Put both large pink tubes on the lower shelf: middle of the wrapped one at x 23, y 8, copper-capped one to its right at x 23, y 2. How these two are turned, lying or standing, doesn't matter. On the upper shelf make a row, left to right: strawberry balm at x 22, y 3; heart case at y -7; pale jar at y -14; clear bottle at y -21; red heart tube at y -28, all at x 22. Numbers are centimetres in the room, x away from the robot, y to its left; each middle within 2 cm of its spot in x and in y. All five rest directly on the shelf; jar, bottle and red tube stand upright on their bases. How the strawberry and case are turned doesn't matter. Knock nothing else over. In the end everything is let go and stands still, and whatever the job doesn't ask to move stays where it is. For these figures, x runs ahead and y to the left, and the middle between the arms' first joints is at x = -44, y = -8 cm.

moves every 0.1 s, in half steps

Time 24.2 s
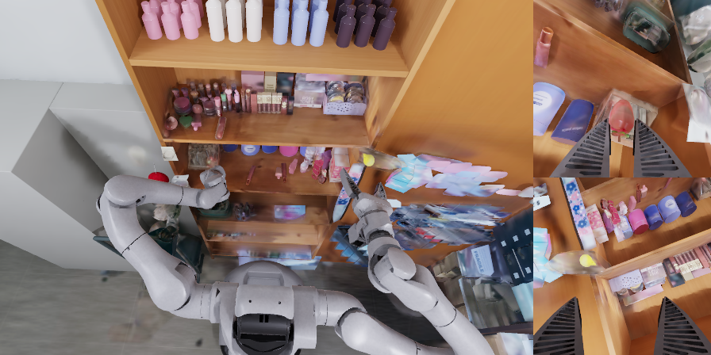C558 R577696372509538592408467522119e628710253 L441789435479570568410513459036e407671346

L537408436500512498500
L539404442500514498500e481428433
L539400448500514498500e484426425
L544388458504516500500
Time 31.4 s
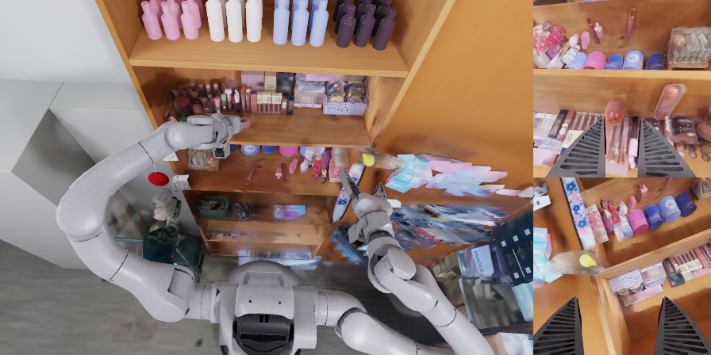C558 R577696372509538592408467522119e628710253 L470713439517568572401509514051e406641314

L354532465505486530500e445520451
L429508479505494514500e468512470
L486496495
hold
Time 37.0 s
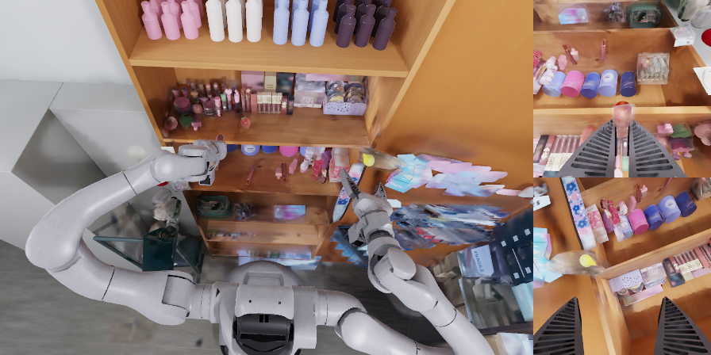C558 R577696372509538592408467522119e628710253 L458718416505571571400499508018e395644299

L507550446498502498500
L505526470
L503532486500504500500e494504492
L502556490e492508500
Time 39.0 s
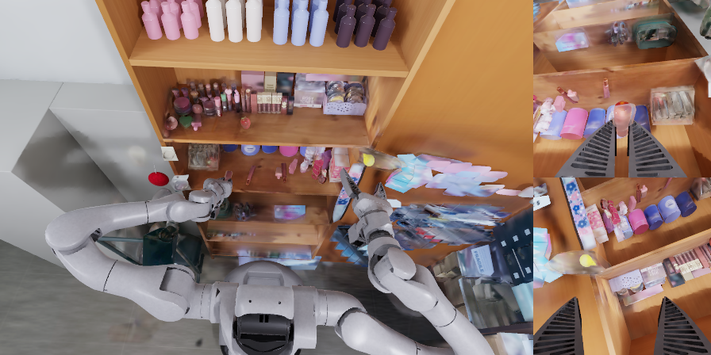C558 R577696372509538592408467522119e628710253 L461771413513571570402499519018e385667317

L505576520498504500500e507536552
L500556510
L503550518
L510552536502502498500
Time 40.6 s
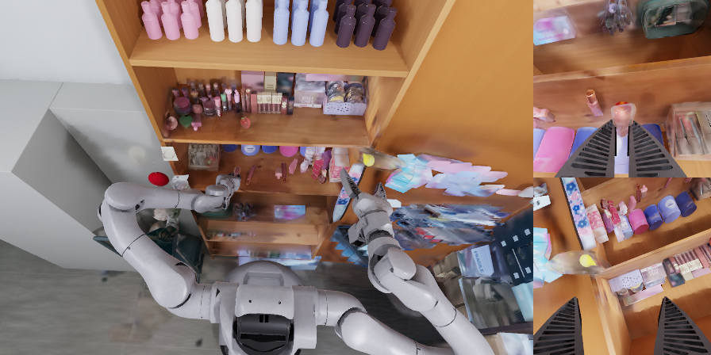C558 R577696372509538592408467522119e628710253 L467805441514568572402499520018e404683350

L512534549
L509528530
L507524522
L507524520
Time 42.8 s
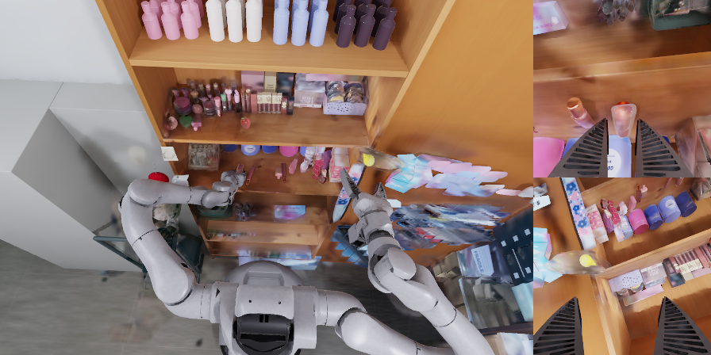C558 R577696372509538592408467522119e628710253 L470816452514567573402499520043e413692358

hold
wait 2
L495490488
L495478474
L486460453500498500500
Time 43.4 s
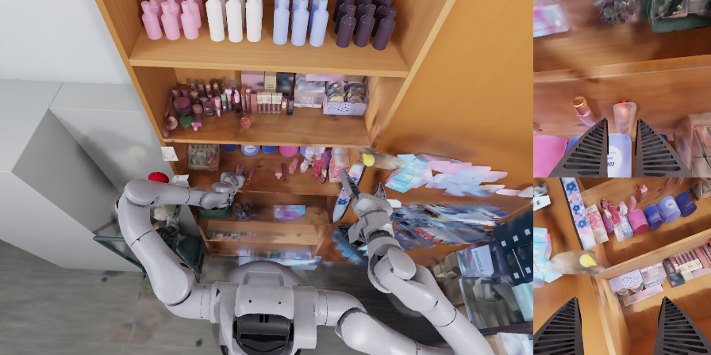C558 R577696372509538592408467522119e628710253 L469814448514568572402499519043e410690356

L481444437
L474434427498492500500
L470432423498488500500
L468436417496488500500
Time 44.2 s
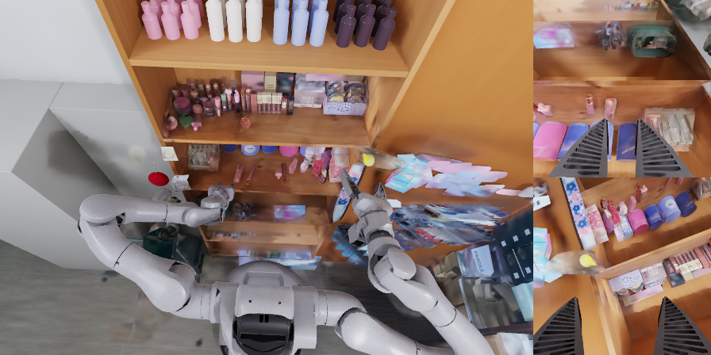C558 R577696372509538592408467522119e628710253 L458792418504571571400499506043e392678337

L495488488
L498502496
L498504496
L498504496
L498504496
L498504496
L498504496
L500504496
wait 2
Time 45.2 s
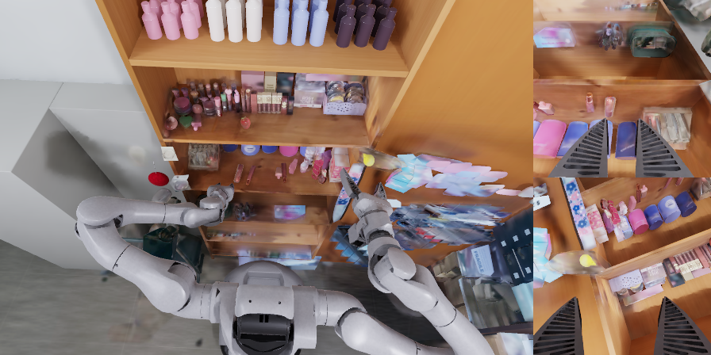C558 R577696372509538592408467522119e628710253 L457791418503571571400499506043e391678336

R498512502500496498460
R496524502500494496460
R498528502500494494460e488506455
R498520502500496494470e488496457
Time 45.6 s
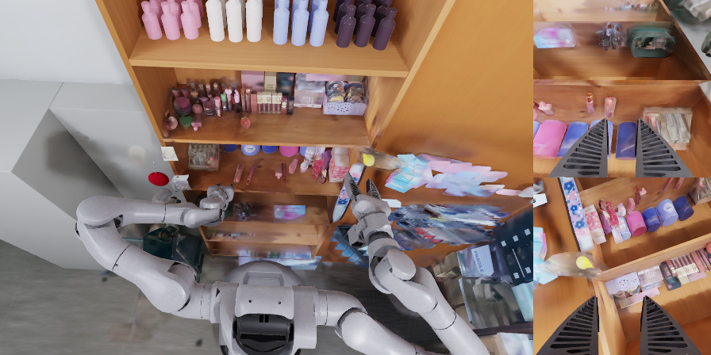C558 R576699372506537593407469518057e626712248 L457791418503571571400499506043e391678336

R502528502498496494480
R498532502498494494500
R496534502498494494500
R494530504500494494500
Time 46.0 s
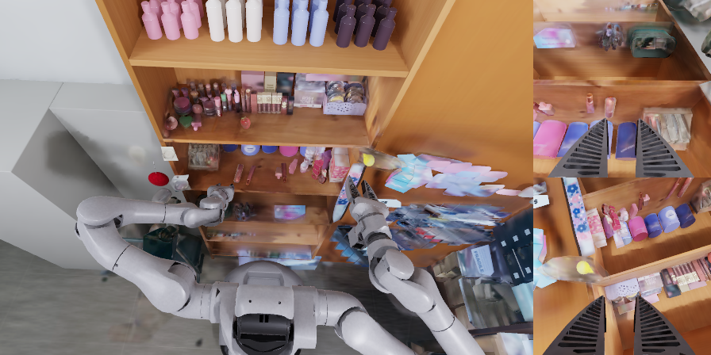C558 R576705373504538592405472515044e625714244 L457791417503571571400499506043e391678336

R494530504500492494500e491516478
R494530502500492494500e491518480
R496530502500494496500
R494528504500494496500
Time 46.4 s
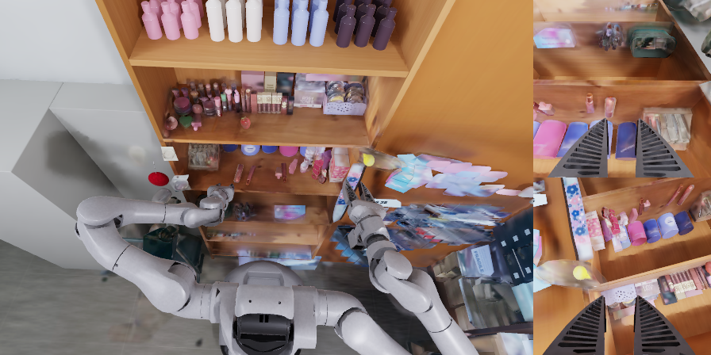C558 R575710374500538593404475511044e623717241 L457791418503571571400499506043e391678336

R494528504500496494500
R492530504500494494500
R490530504500494494500
R492530504500494494500
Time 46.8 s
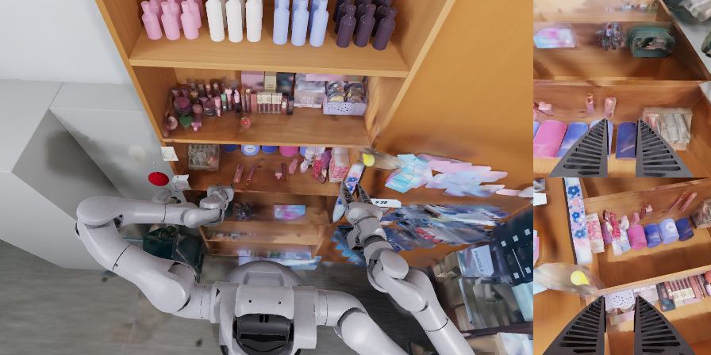C558 R574716376498538592403479507044e622720240 L457791418503571571400499506043e391678336

R490530506500494494500
R492530506498494494500e498524508
R492524504498494496500e498524510
R492518506502496496500
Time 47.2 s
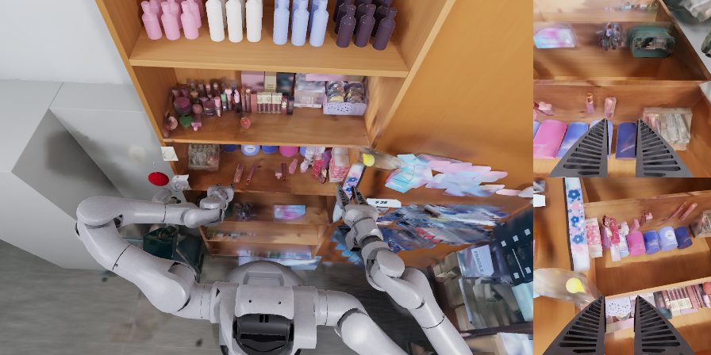C558 R573722377496539592402482504044e622724240 L457791418503571571400499506043e391678336

R494522508502496496500
R490526506500494496500
R490526508500496496500
R490528508500496496500
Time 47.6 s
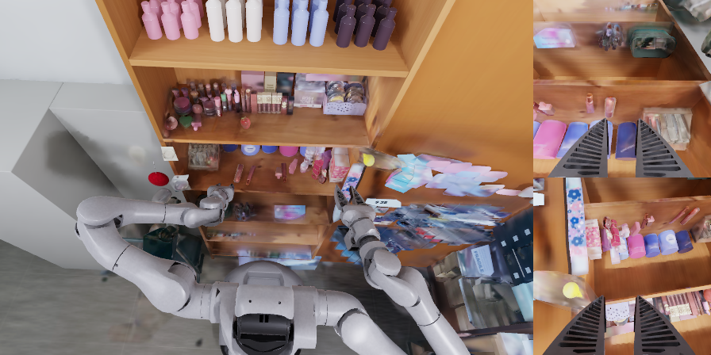C558 R572727379495539592401484501044e621727240 L457791418503571571400499506043e391678336

R488528509500494496500
R488528507500494494500e501520512
R490522504e501518512
R490516506500496496500
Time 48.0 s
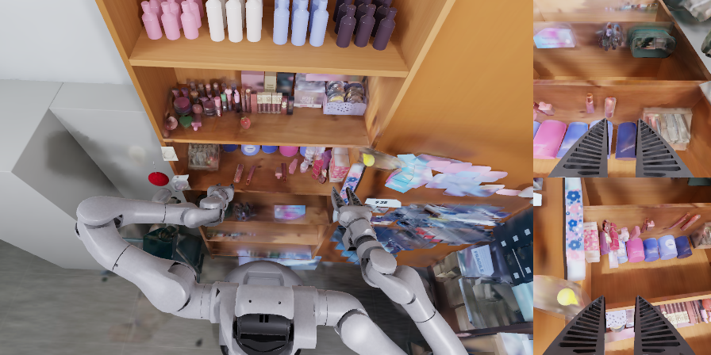C558 R570732380493540592401487499044e621730241 L457791417503571571400499506043e391678336

R490522508
R489526511500496496500
R487524511
R485526511498496496500
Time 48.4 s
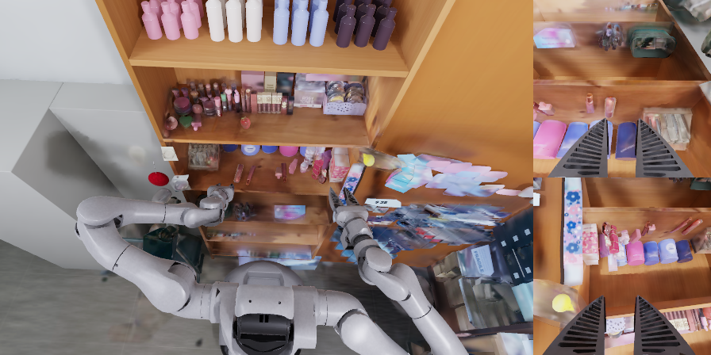C558 R569737383493540591401489497044e621731243 L457791417503571571400499506043e391678336

R487526511498496496500
R489526511498496496500
R495522510
R495522512500498498500e501512514
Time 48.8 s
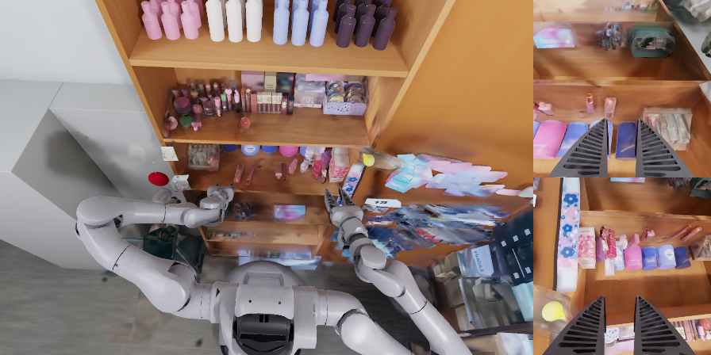C558 R566742384491542590401492494044e622731245 L457791417503571571400499506043e391678336

R495524514e503512518
R495518516500500496500
R495518516
R495522516500498496500
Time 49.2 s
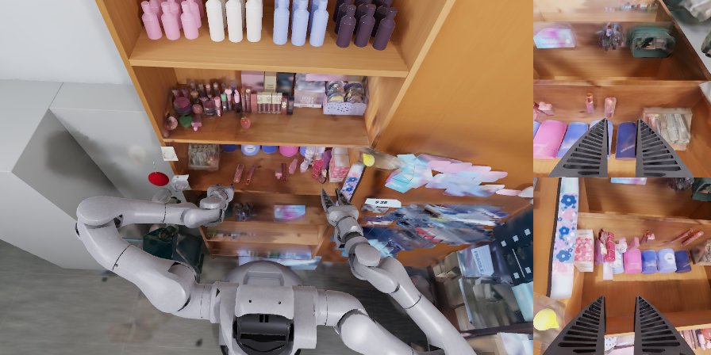C558 R565747387491542590400494493044e622732248 L457791417503571571400499506043e391678336

R495524516
R495526516498500498500
R497522514
R495520514498500498500
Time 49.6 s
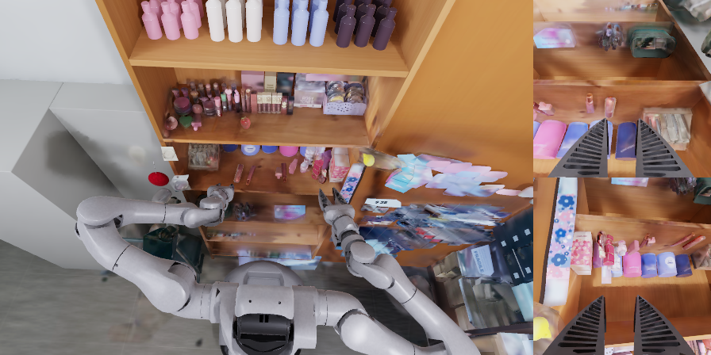C558 R563751390491543590400495493044e624732252 L457791417503571571400499506043e391678336

R495522516498500496500
R493524518
R493524518498502498500
R493524518
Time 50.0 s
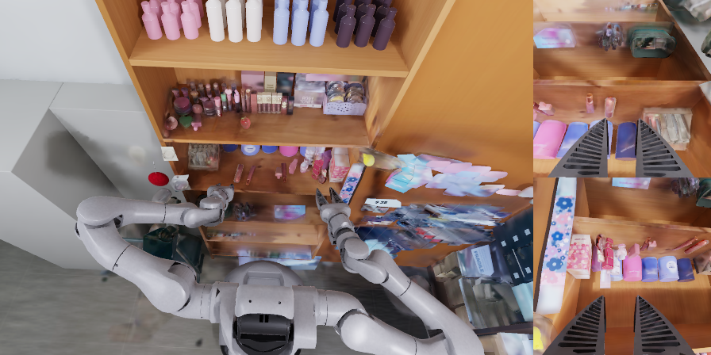C558 R561756393493544589400497493044e625731257 L457791417503571571400499506043e391678336

R493524518498500496500
R495524516
R495520514
R495520514498502498500
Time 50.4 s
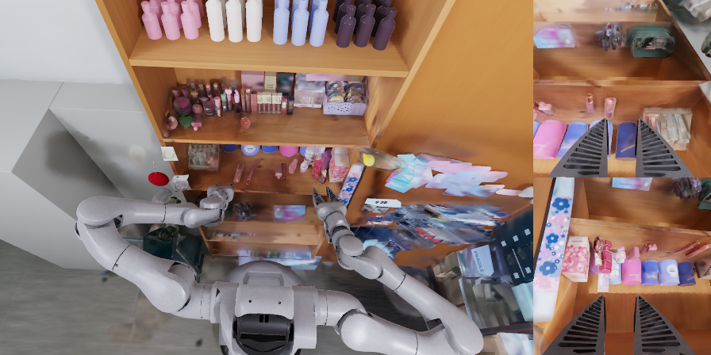C558 R560760396493545589400498493044e626729263 L457791417503571571400499506043e391678336

R495522518
R491522520
R495518516498502498500
R495518516
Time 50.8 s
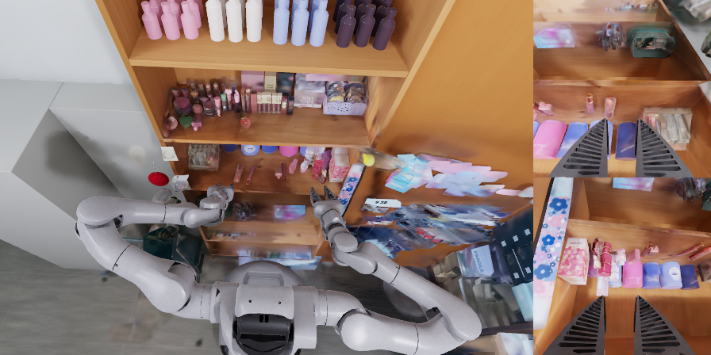C558 R558763399495546588400499494044e627727269 L457791417503571571400499506043e391678336

R491522516496502498500
R495520516
R495518512
R497516512498502500500
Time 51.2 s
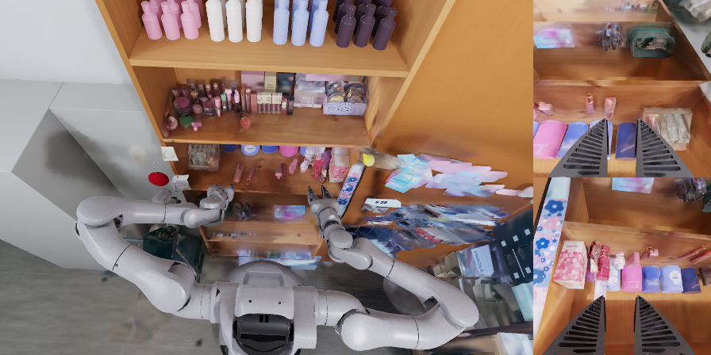C558 R556767402495548588400500495044e628725275 L457791417503571571400499506043e391678336

R497514512e499508530
R496516510498502498500
R495482526506502498500
R491480526506502498500
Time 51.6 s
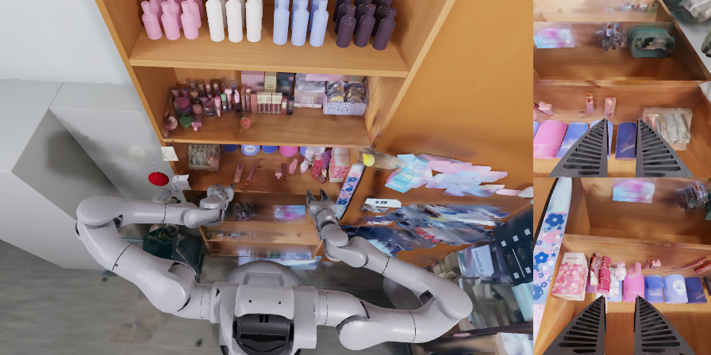C558 R556775402498552585400500497044e628729280 L457791417503571571400499506043e391678336

R487470531508502498500
R488468533508502500500
R486470539508502500500e488552549
R486470543508502500500e470592544
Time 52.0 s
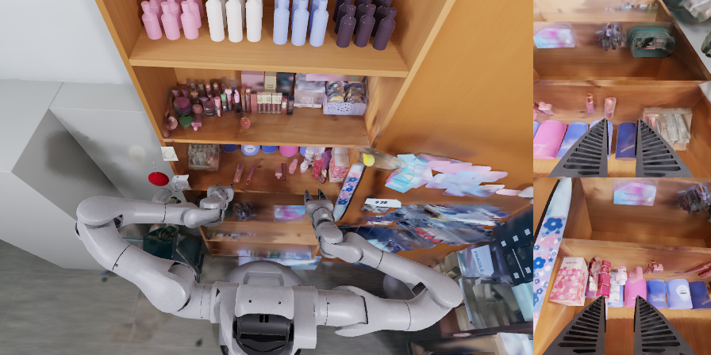C558 R555777405500553585400502499044e626736287 L457791417503571571400499506043e391678336

R484462535510500500500
R491490524502502502500
R493510522498504500500
R495504520e467554524
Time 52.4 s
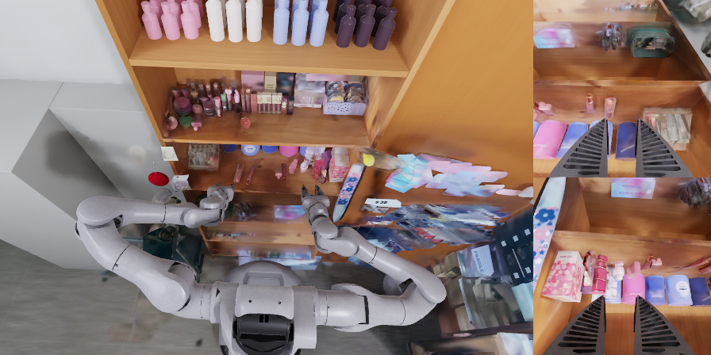C558 R552777409501552585400501500044e621748293 L457791417503571571400499506043e391678336

R493498522502504500500e467548524
R493510522
R493506520500504500500
R499502514
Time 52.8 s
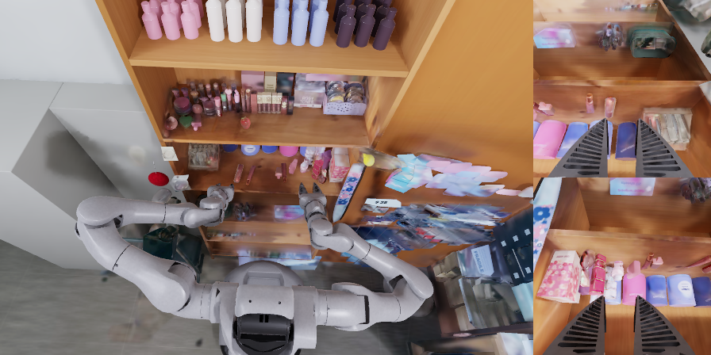C558 R550778412503552585400501502044e616755296 L457791417503571571400499506043e391678336

R497502512
R498506510
R500504510498502500500e497498518
R500506510e503490520
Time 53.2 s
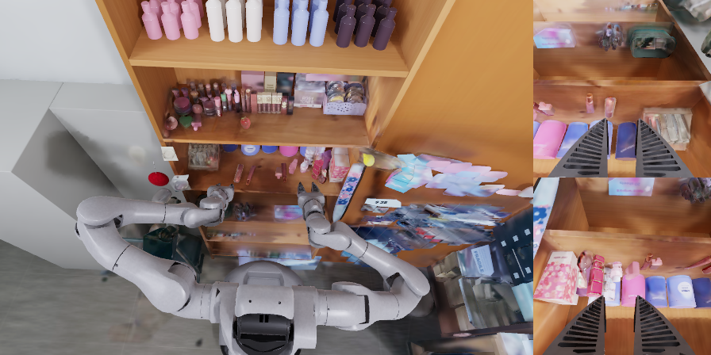C558 R549780413503553585400501503044e614756298 L457791417503571571400499506043e391678336

R501502514500504500500
R503502514
R503498514e517464525
R501500514500504500500e523452529
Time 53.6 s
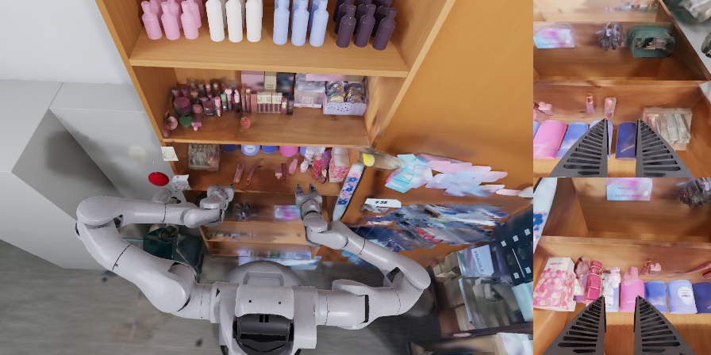C558 R548783414504555583400501504044e616753302 L457791417503571571400499506043e391678336

R507482524504506498500
R501484522
R503490520502506500500
R505492520502506500500
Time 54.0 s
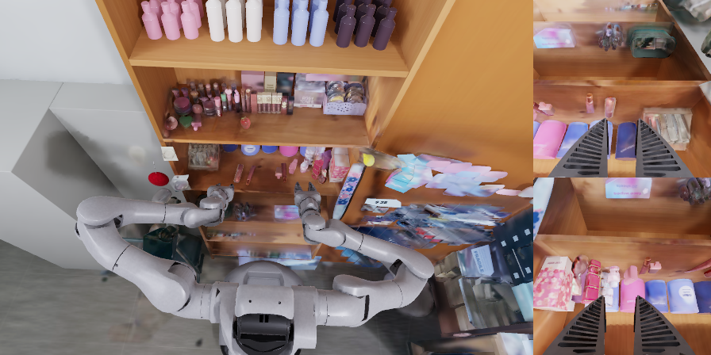C558 R547783416504555583400501505044e618746307 L457791417503571571400499506043e391678336

R503492520502506498500e512452533
R499496526500508498500e510440546
R504472548506508502500
R504460544510510498500e503422556
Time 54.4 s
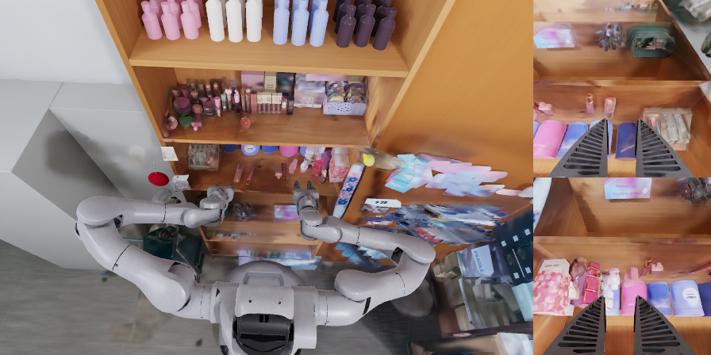C558 R546788418506558582400501507044e619735315 L457791417503571571400499506043e391678336

R495492524502508498500e498390574
R498470544506512498500e476336613
R501462556508512498500e456330622
R507462562510512496500e449364605
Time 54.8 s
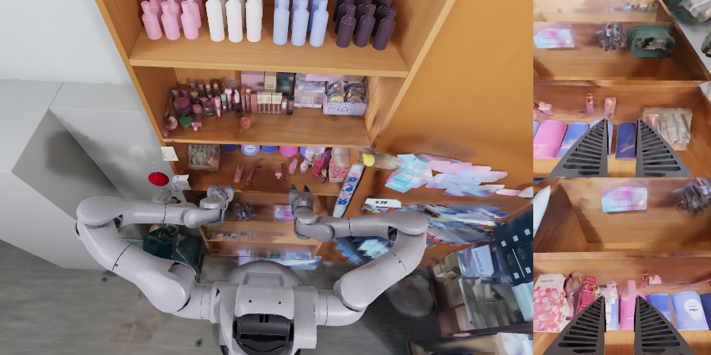C558 R544792419510561579401501512044e616718329 L457791417503571571400499506043e391678336

R503456566512512495500e450412579
R486476549506508498500
R486502533500506500500
R489512527498506500500
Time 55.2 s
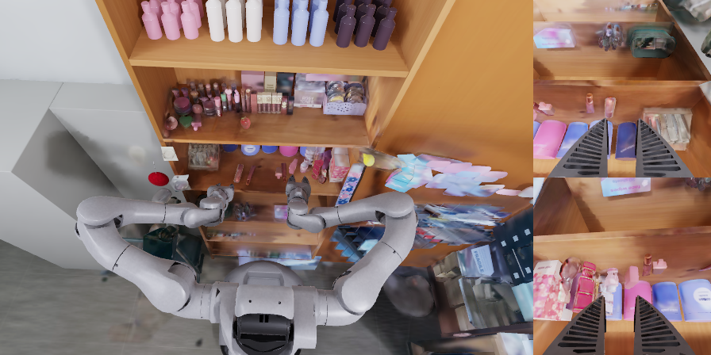C558 R542789428515558580402501517044e607708341 L457791417503571571400499506043e391678336

R487514525498508502500
R487518523496508502500
R489514519498506500500e465484528
R491514520498506500500e463478528
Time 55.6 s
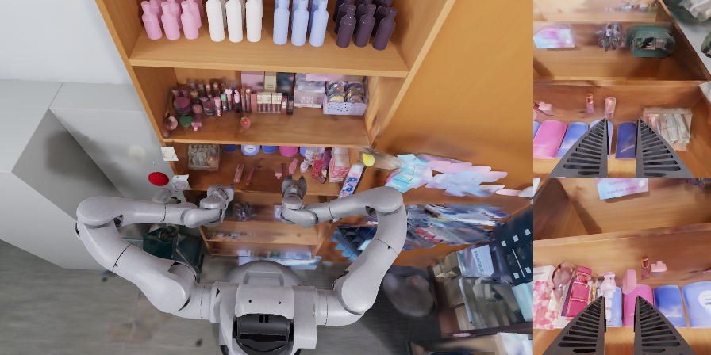C558 R540793431518560578403501522044e601708346 L457791417503571571400499506043e391678336

R487504527498506502500
R487504529498508502500
R489508525500506502500e461486524
R491514516498506500500e461480522
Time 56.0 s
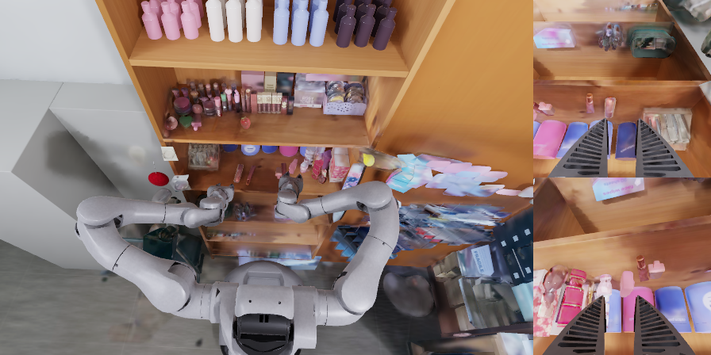C558 R538795435521562575404500527044e595706350 L457791417503571571400499506043e391678336

R491500522
R491498520500504500500
R493502514500506502500e471480513
R493508510e467476516
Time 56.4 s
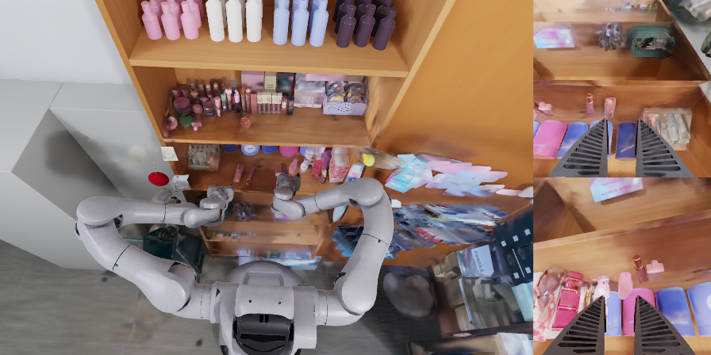C558 R536797438523563574405500530044e589703353 L457791417503571571400499506043e391678336

R491496518500504500500
R495498516
R495500514500502500500
R496506508500504502500e472476509
